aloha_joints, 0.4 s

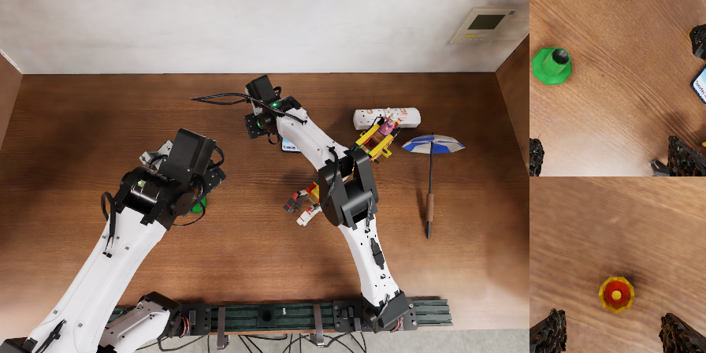R joints 28 143 122 -42 3 7, 532 21 42, 44 17 -88, 34 -94 -1, 53. L joints -26 72 72 -64 -10 -66, 274 155 224, 45 -2 -89, 60 -73 32, 74. Camera 14 29 860, 39 -2 -92, -2 -100 1
[-0.448, 1.257, 1.253, -1.122, -0.171, -1.150, 0.79, 0.480, 2.488, 2.132, -0.730, 0.053, 0.127, 0.56]

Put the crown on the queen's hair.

[-0.448, 1.257, 1.253, -1.122, -0.171, -1.150, 0.79, 0.478, 2.538, 2.149, -0.680, 0.064, 0.119, 0.56]
